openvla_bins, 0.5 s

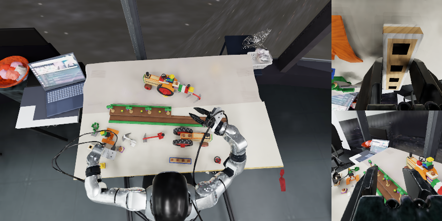R 125 4 743, -81 -52 28, 59 -69 42, 35. L -384 239 990, -28 26 92, -34 88 -35, 31. Camera 1031, -2 -37 -93

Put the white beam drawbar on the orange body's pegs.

125 137 138 127 127 123 164 168 108 99 137 170 124 53
